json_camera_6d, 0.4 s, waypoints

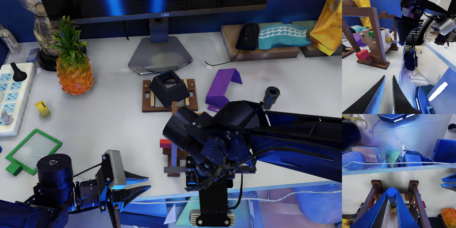R 73 134 567, 1 43 90, -100 -1 1, 17. L -59 154 593, 93 -9 35, 29 76 -58, 16. Camera 607, 0 -61 -80
{"right": {"position": [0.073, 0.134, 0.567], "rotation": [-0.015, 0.904, -0.428, -1.000, -0.010, 0.014], "gripper": 0.017}, "left": {"position": [-0.059, 0.154, 0.593], "rotation": [0.215, -0.641, -0.737, 0.292, 0.762, -0.578], "gripper": 0.016}}

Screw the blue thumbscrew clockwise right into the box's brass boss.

{"right": {"position": [0.073, 0.131, 0.570], "rotation": [-0.008, 0.903, -0.430, -1.000, -0.008, 0.001], "gripper": 0.000}, "left": {"position": [-0.059, 0.154, 0.593], "rotation": [0.215, -0.647, -0.731, 0.294, 0.757, -0.584], "gripper": 0.017}}
